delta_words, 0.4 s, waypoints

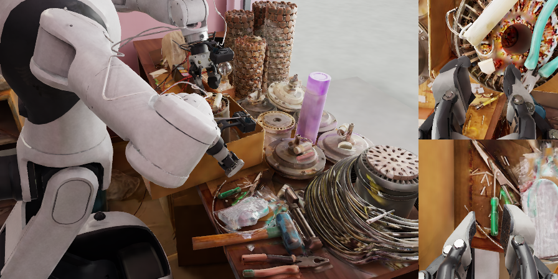R 65 623 774, 49 83 28, 46 2 -89, 29. L -7 512 1047, 22 91 -34, -82 -1 -57, 36. Camera 720, 0 57 82, 100 1 0

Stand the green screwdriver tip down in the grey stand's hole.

R left 4 down 20 near 8 tipaway 1 cw 2 close 1 L up 24 tipaway 0 open 1
